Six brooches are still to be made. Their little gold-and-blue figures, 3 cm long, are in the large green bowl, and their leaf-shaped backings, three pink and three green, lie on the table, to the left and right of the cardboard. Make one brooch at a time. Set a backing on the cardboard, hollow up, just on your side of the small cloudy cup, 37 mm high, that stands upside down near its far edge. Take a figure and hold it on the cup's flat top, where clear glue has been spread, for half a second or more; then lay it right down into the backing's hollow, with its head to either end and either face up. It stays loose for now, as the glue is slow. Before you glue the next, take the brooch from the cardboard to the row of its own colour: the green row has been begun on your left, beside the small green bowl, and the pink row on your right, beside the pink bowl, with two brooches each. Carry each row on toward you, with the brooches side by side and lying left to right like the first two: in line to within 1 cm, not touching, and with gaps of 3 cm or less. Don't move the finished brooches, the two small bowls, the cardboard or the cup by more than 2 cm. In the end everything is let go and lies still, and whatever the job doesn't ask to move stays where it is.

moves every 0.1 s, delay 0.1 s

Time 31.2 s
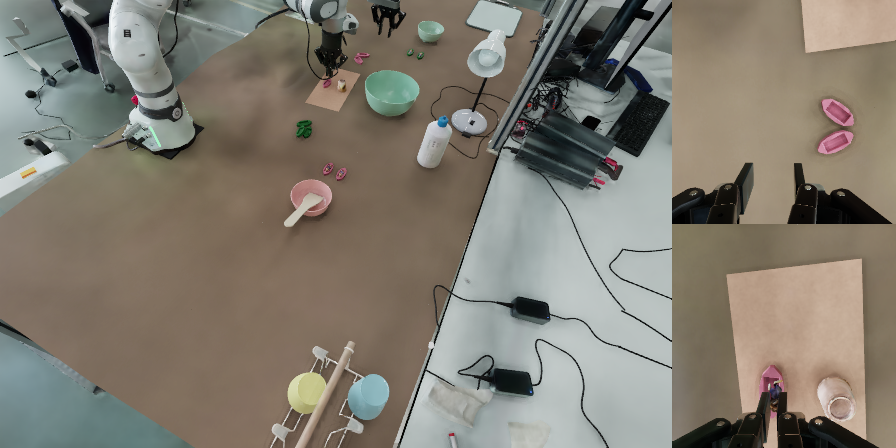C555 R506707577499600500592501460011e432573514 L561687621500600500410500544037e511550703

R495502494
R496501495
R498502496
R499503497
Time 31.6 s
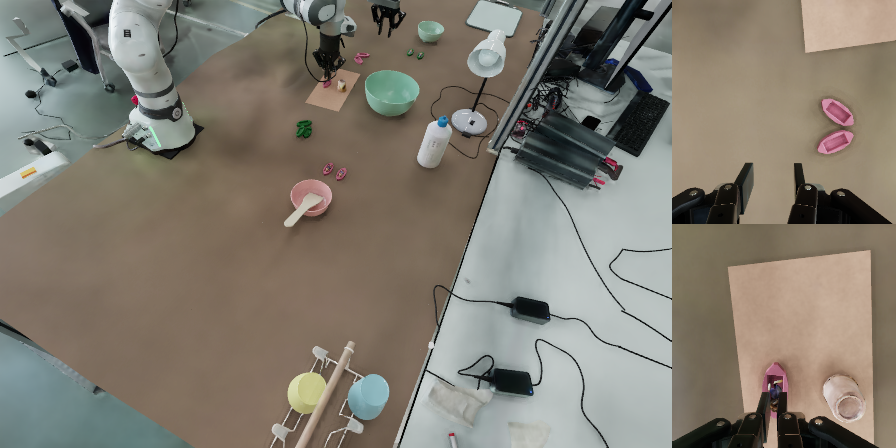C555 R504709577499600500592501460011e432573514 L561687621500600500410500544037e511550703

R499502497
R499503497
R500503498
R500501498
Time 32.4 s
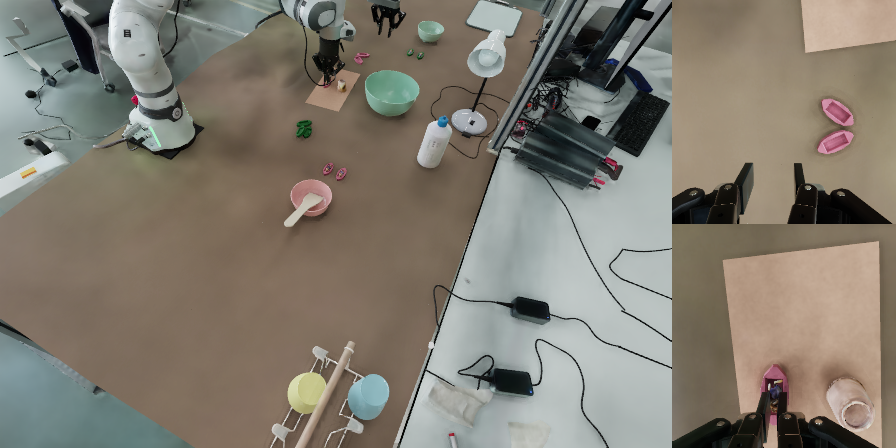C555 R504712576499600500592501460011e433574514 L561687621500600500410500544037e511550703

R500495499
R500495499
R500495499
R500495499
R499496498
R499497498
R498499498
R497500498
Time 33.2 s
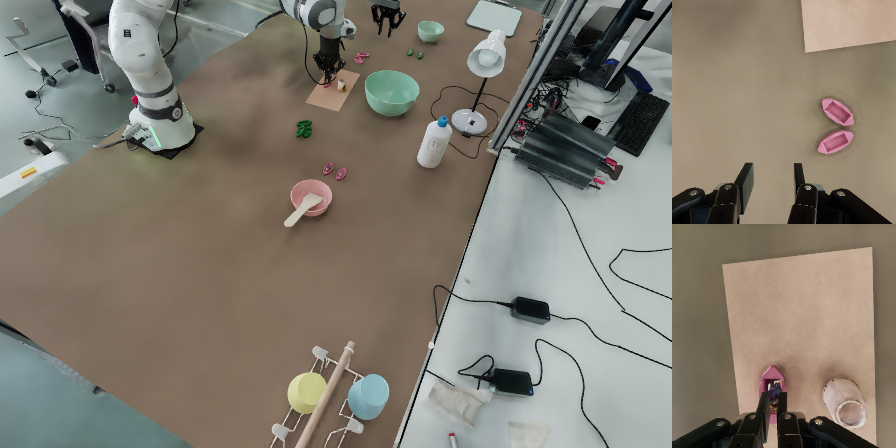C555 R505711577500600500592500460011e433574514 L561687621500600500410500544037e511550703

R497501498
R497501498
R498500498
R498500498
hold
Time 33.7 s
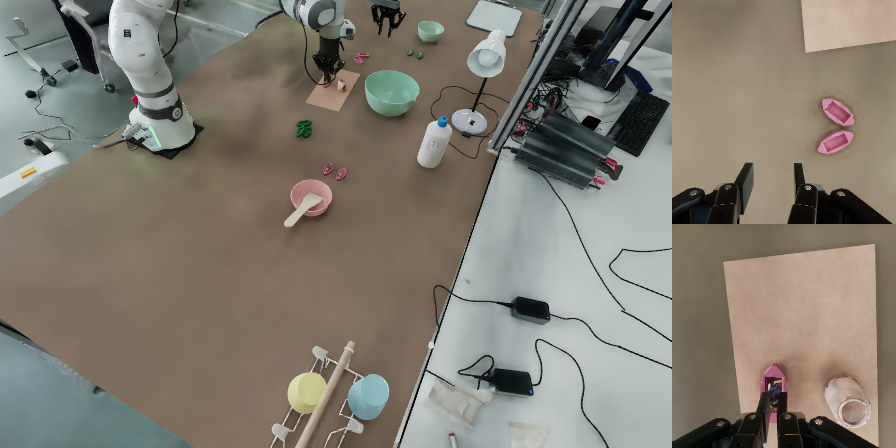C555 R504712576500600500592500460011e432574514 L561687621500600500410500544037e511550703

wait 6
R500501500500499500490
R500503500
R500504500
R500505500
R500506501501498500490
R501506501
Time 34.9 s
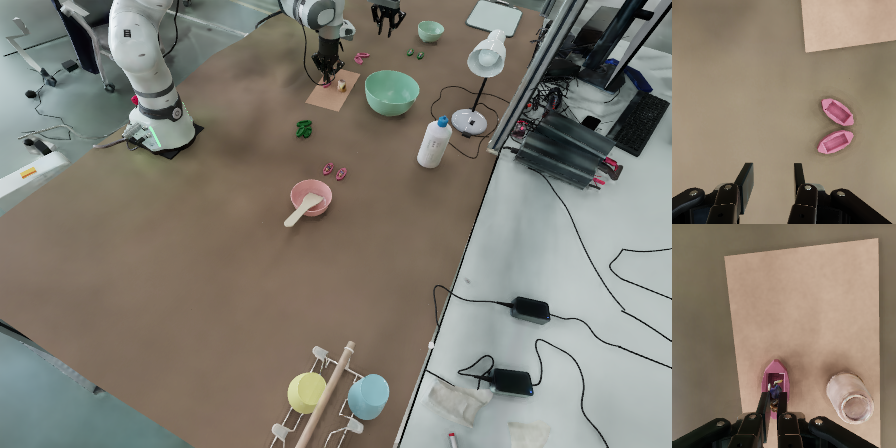C555 R503712576499600499592501460011e432574514 L561687621500600500410500544037e511550703

R502506502
R503505502
R503505503
R503505503
R503505503
R503504503
R503504503
R503504503
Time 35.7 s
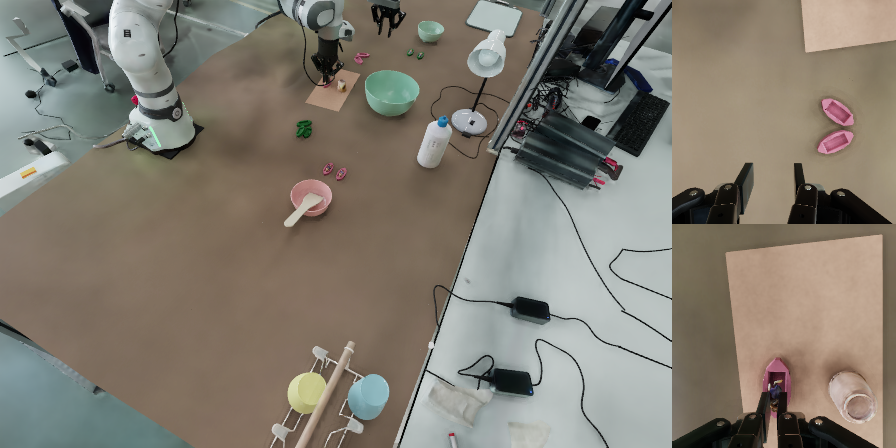C555 R503712575499600499592500461011e432574514 L561687621500600500410500544037e511550703

R502504502
R502503502
R501502502
R501500502
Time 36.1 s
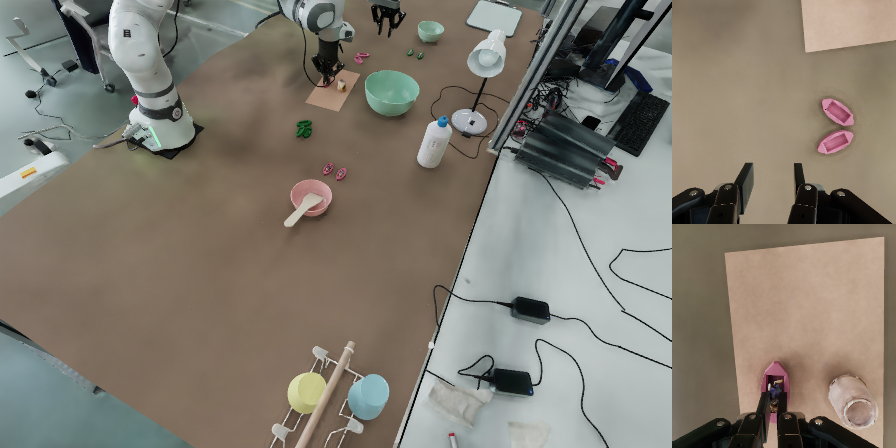C555 R503713575499600500592501462011e433574514 L561687621500600500410500544037e511550703

R501499502
R501499502
R501499502
R501499502
R501499502
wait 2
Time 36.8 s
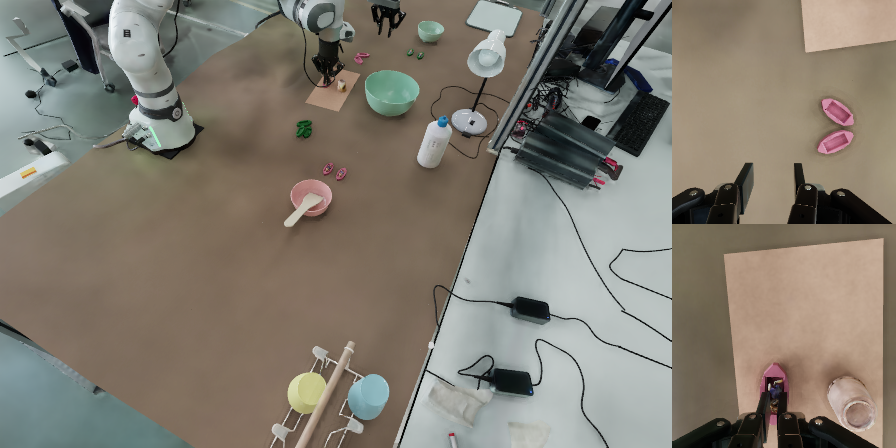C555 R504713576500600500592500462011e433574514 L561687621500600500410500544037e511550703

hold
hold
hold
R500500499499500500529
R500500499499500500529
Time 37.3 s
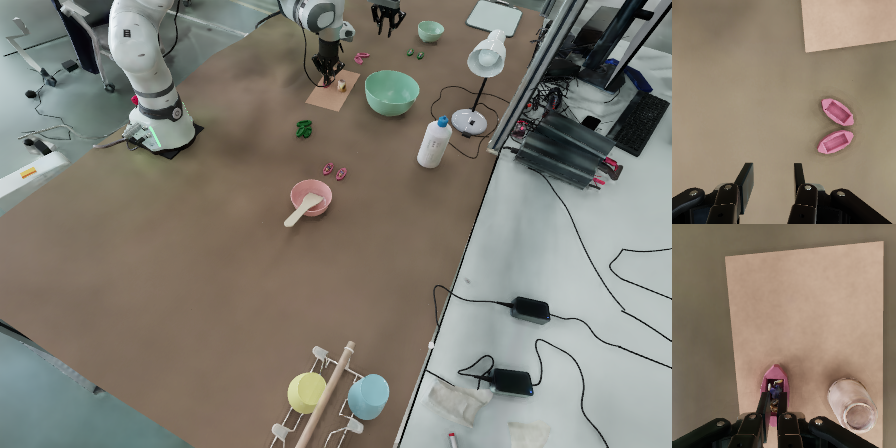C555 R504713576500600501592501462011e433574514 L561687621500600500410500544037e511550703

R500500499499500500529
R500500499499500500517
R499501499499502500500
R499503499499504500500
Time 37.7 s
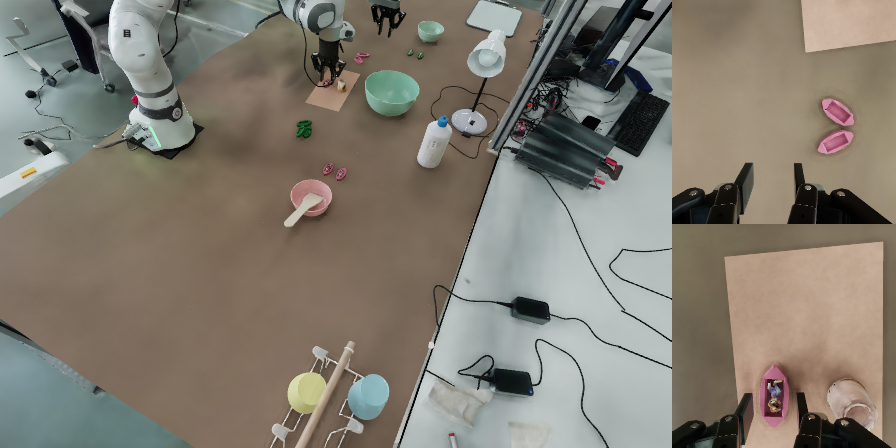C555 R504713576500600501592500462040e433575514 L561687621500600500410500544037e511550703

R499504499499506500500
R499506500499508500500
R500504500499507500500
R500503500500505500500
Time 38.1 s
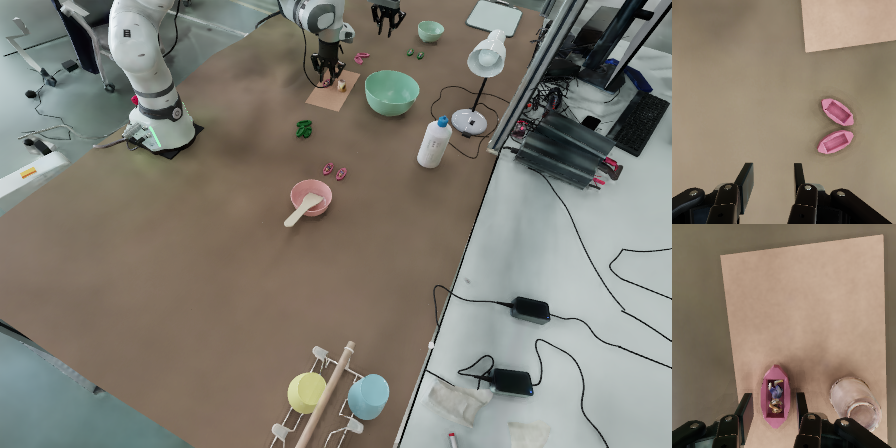C555 R503714576499600500591501459040e433575514 L561687621500600500410500544037e511550703

R501501500500504499500
R501500500500503499500
R501500500500503499500
R501500500500503499500
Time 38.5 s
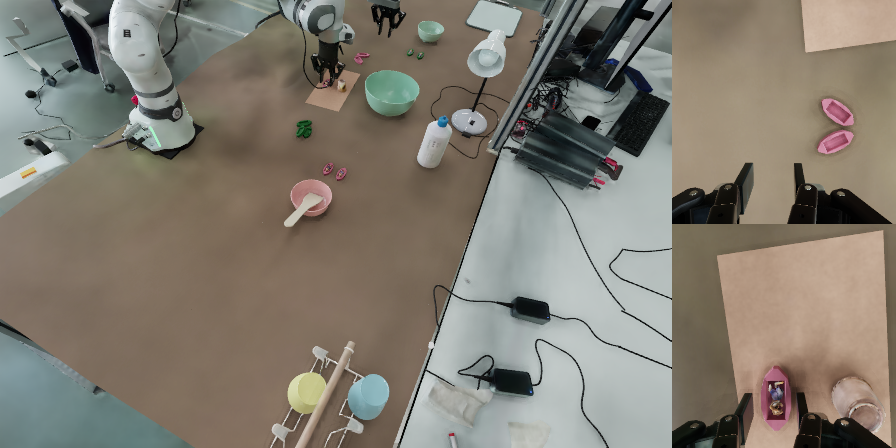C555 R503715576499600500590501457040e434575515 L561687621500600500410500544037e511550703

hold
hold
hold
hold
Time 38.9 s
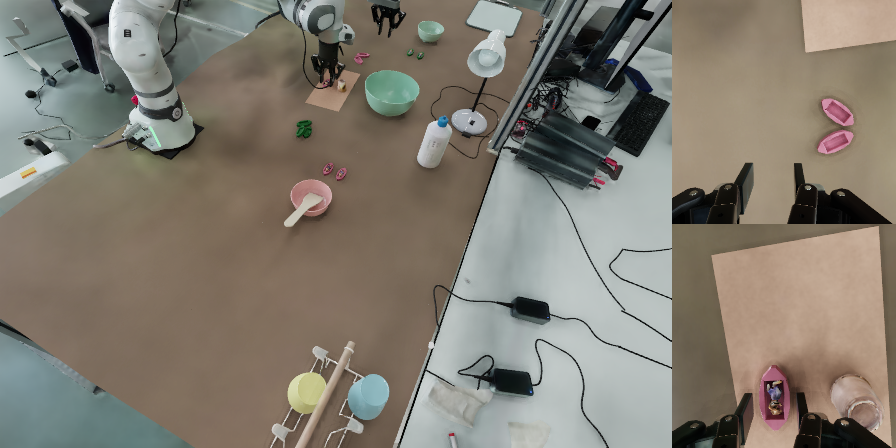C555 R504715576499600500589501455040e434575515 L561687621500600500410500544037e511550703

hold
hold
hold
hold
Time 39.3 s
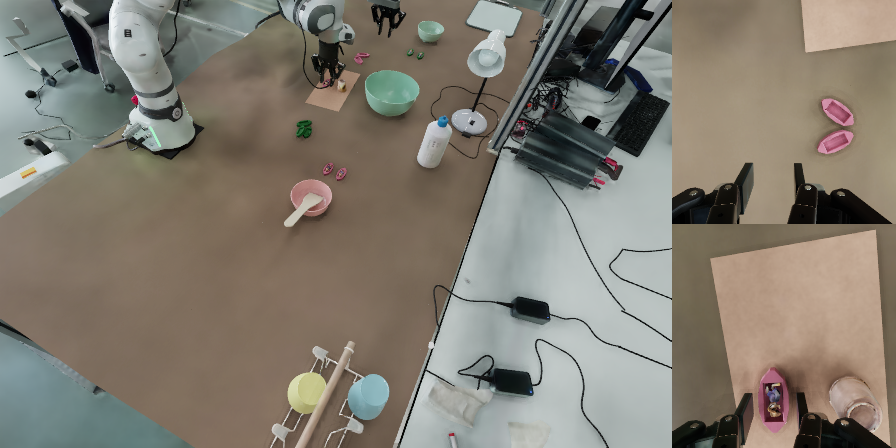C555 R504715576500600500589500455040e434575515 L561687621500600500410500544037e511550703

hold
R498499499500500501460
R498499499500500501460
R498499499500500500462
R499499499500500500475
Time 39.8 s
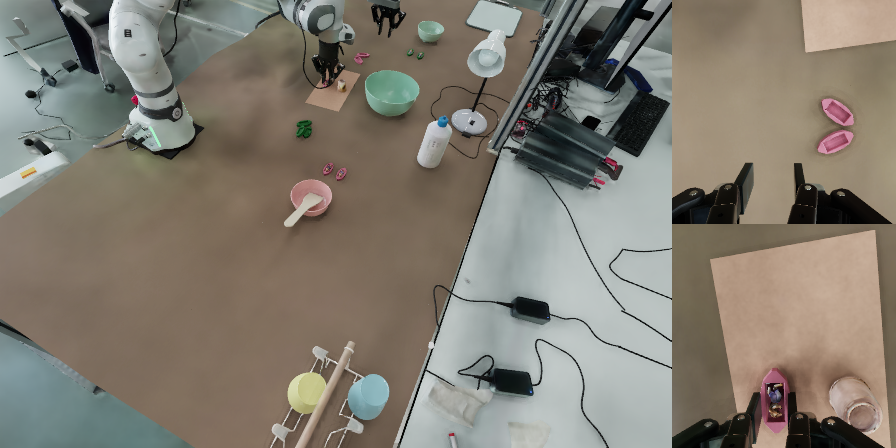C555 R504715576500600500589500455025e433575515 L561687621500600500410500544037e511550703

R499499499500500500475
R499499499500500500475
R498487497
R497475496
R491473482
R483476467
R477482457
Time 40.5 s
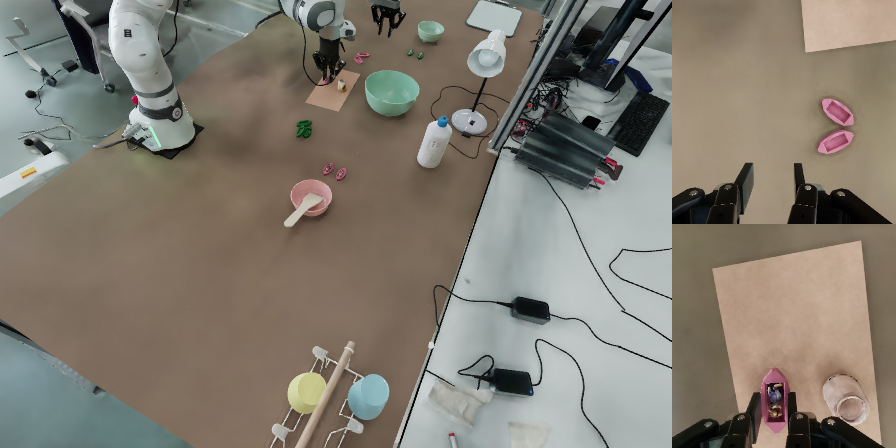C555 R505711576501600501588500453025e432573514 L561687621500600500410500544037e511550703

R476488450499498502490
R477492450
R478495451
R481496451501497500490
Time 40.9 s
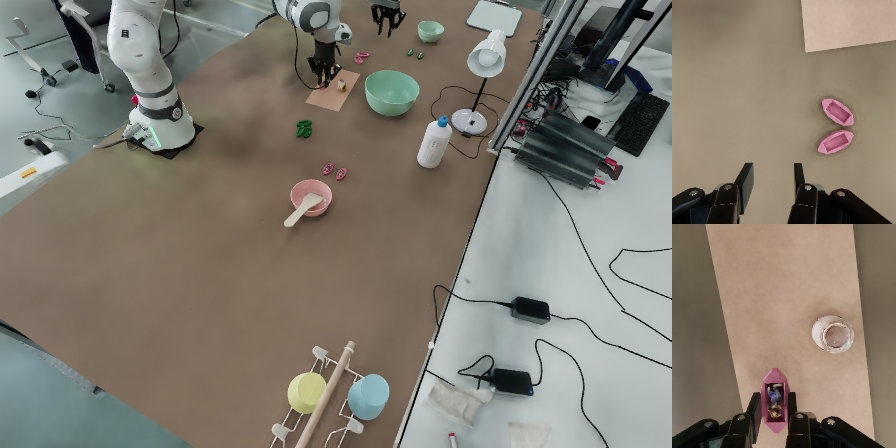C555 R500709562500600499588500453025e427566509 L561687621500600500410500544037e511550703

R484495451501497500490
R487494452501497500490
R490494452 L497502500500496500500
R493494452 L494504501499493500500
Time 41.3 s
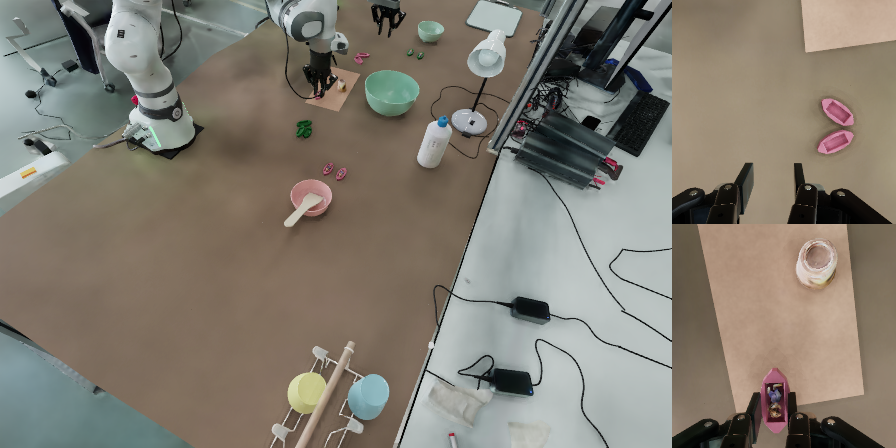C555 R496709547499600499588500453025e423562503 L561687621500600500410500544037e511550703

R494494452 L491507501499490500500
R495494452 L487510502498487500500
R496494452 L485511501497485500500
R496494452 L484512502496484500500
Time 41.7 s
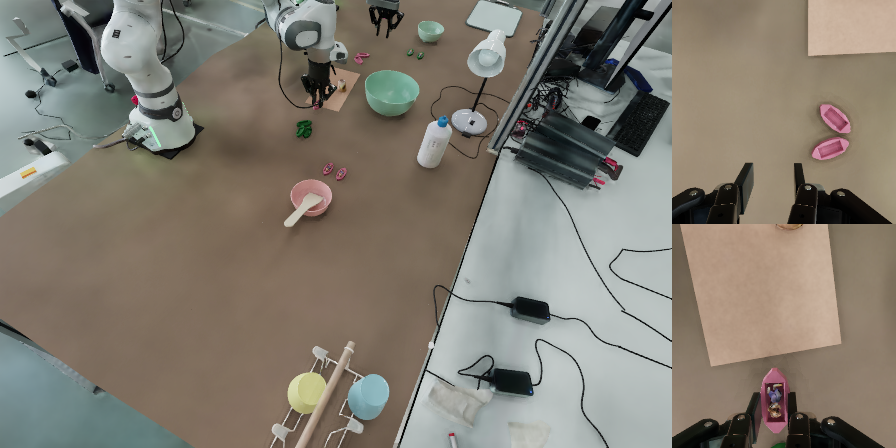C555 R495709532499600499588501453025e421560498 L559689622500600500406500534037e511550703

R496495452501497499490 L483512502496484500500
R496495451501497499490 L482511502495483500500
R497495451 L481510501495483500500
R497495451 L481510501495482501500
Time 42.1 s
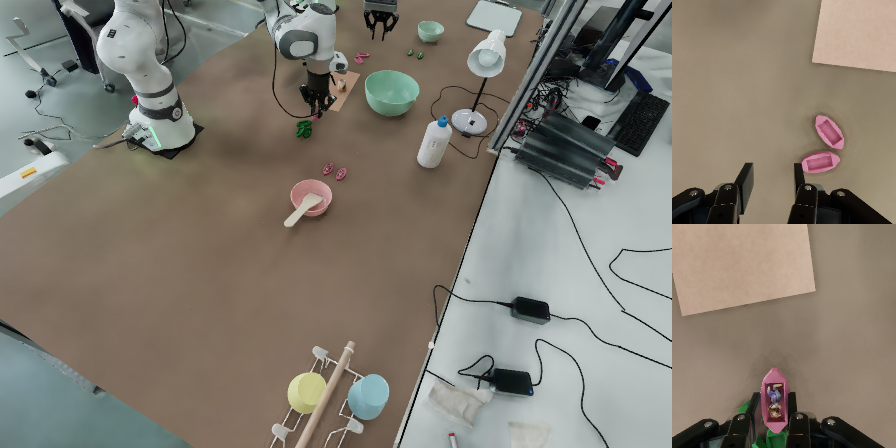C555 R495709517498600500588502453025e419558493 L555692622501600497402502519037e510550702

R497495451 L480509501495482501500
R497495452 L481509501495482501500
R497495452 L480509501495482501500
R497495452 L480509501495482501500
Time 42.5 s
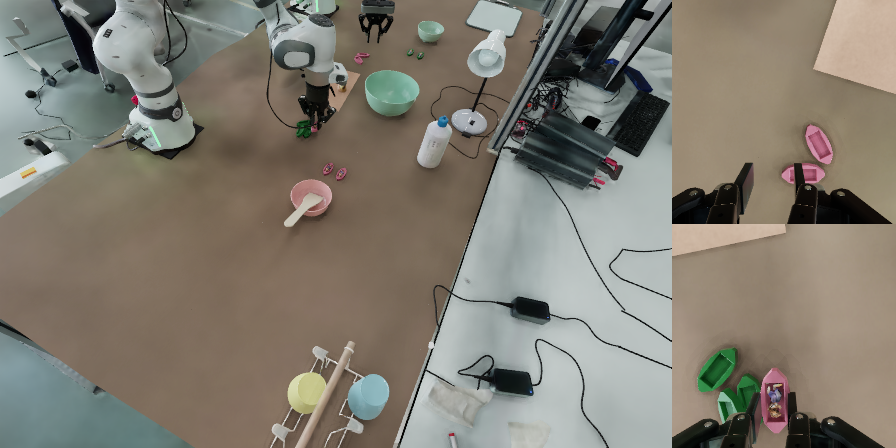C555 R495709502498600500588502453025e417557488 L550696623502600494400502501037e510550702

R498495452 L480509502495482501500
R498495452 L481510502495482501500
R498495453 L481510502496482501500
R498495453 L482510502496483501500
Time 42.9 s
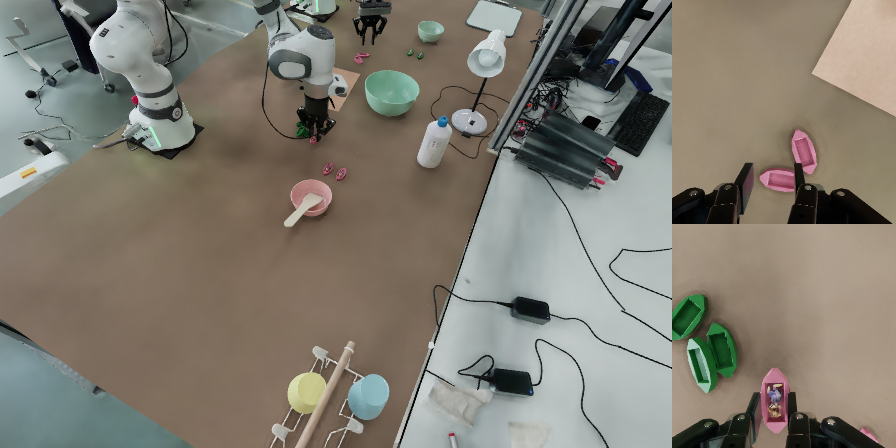C555 R494709487498600500588502453025e416556484 L545699624503600491401502483037e509550702

R498495453 L483511501496483500500
R498495456 L485511501496485500500
R499495462 L487511501497486500500
R501495471 L490510501497489500500
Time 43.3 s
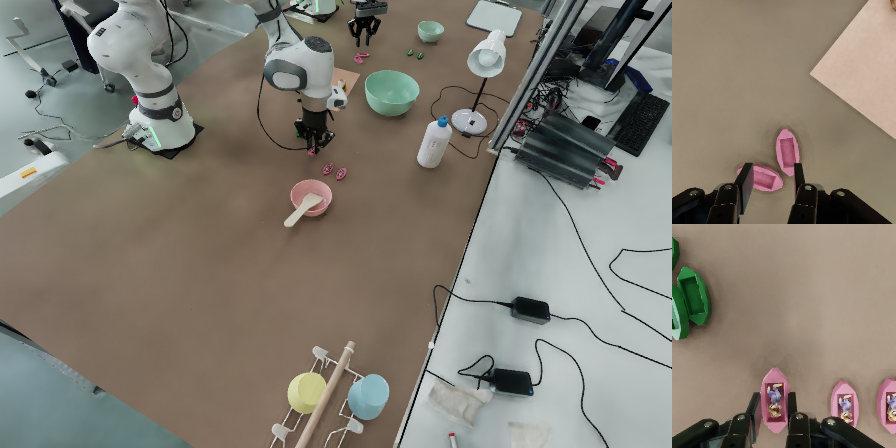C555 R493708472498600500588502453025e415556480 L540701624505599489406501467037e508550701

R502501480500497498490 L494510500498492500500
R503506487500497499490 L496510499498494500500
R503510492 L498510498499496500500
R503513494 L498511498499496501500
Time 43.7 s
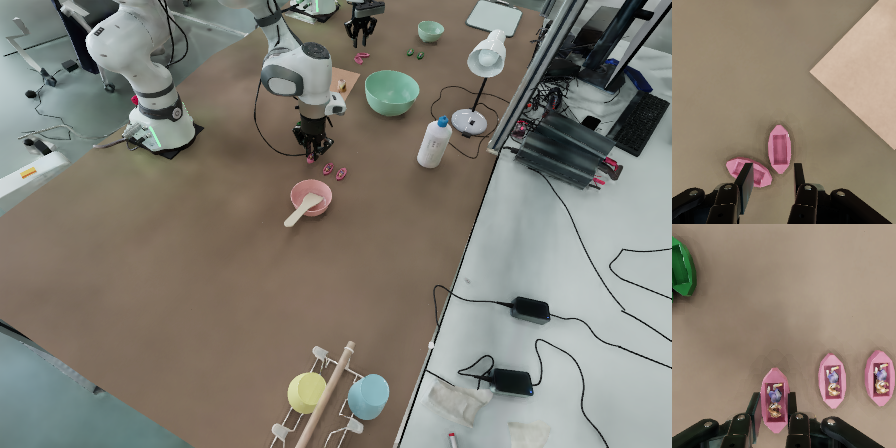C555 R493708466499600500588501453025e415556478 L538702625506599488409501459037e508550701

R503515494500497499490 L498511498499497501500
R504516495500497499490 L499513497
R503516496500497500490 L500514497
R503516497500496500490 L500515497
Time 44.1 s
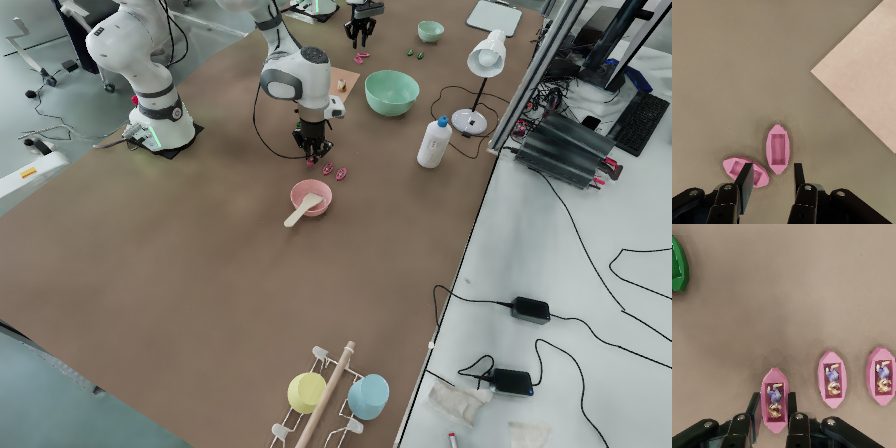C555 R493711465500600500588500452025e416557477 L537703625506599488410500457037e508550700

R504515498499496500490 L500515497
R505512498499496500490 L500512496
R505509497499496500490 L501510496
R505507497499496500490 L501508496
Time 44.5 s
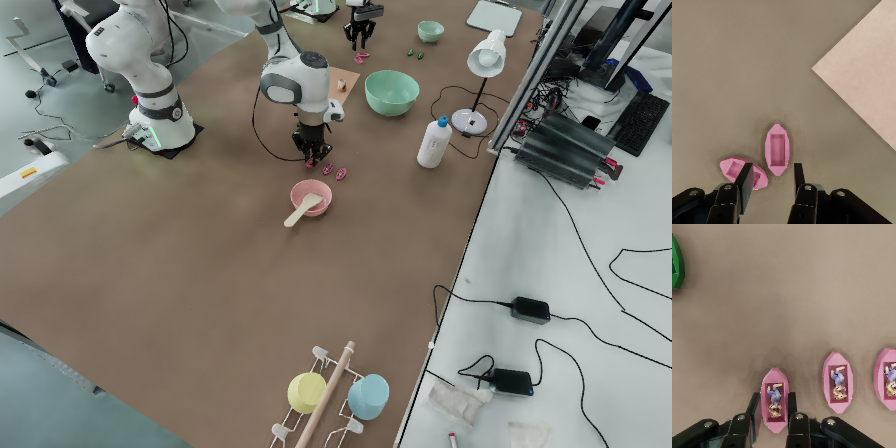C555 R492713465500600501588501452025e418558476 L537705625506599488410500457037e509551698

R506505497499496500490 L501507495
R506505497499496500490 L501507495
R506505497499496500490 L501507495
R506505497499496500490 L501506496
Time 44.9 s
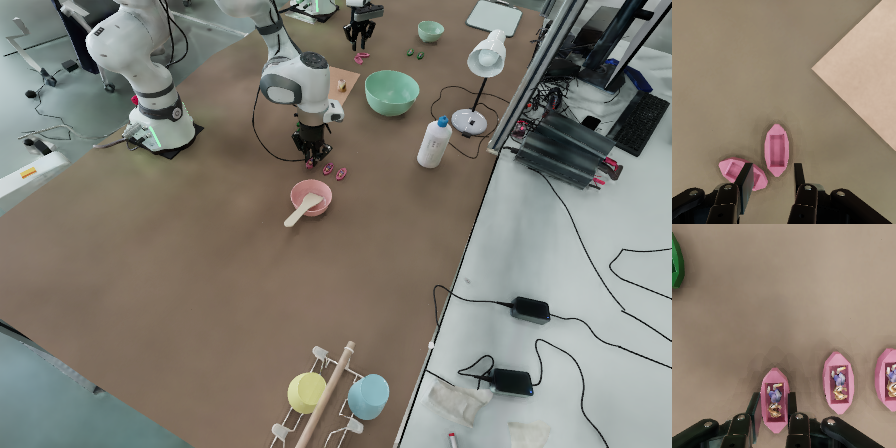C555 R492714465500600501588501453025e418559476 L537706625506599487410500457037e510551698

R505505498 L501505496
R503504499 L502503496
R502502499 L502501497
L502499498
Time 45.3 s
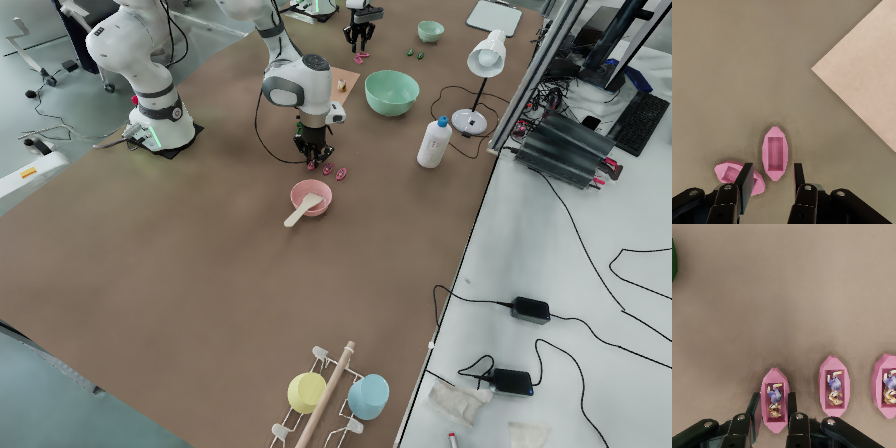C555 R494715464499600500590501456025e420560476 L537708624506599487410499456037e511552696

hold
R499498500
R498498500 L500499502
R498498500 L500499502
R498498500 L500499502
R498498500 L500499502
R498498500 L500499502
R498498500 L500499502
R498498500 L500499502
R498498500 L500499502
R498498500 L500499502
R498498500 L500499502
R498498500 L500499502
R498498500 L500499502
R500498502 L500499502
R501498504 L500499502
R502498505500501500490 L500499502
R503499507 L500499502
R503499507 L500499502
R503499507 L500499501
